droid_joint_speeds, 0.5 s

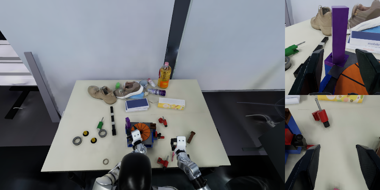R joints -2 -71 -10 -34 90 35 -31, 316 -224 129, 89 9 -45, 10 -100 0, 47. L joints -42 -3 -36 4 -19 20 81, 373 65 130, 86 51 -2, 51 -86 0, 43. Camera -84 -17 987, 66 2 -75, 7 -100 3

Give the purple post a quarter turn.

[0.00, 0.00, 0.00, 0.00, 0.00, 0.00, 0.00, 0.43, -0.06, 0.01, 0.18, 0.15, 0.05, -0.05, -0.21, 0.51]
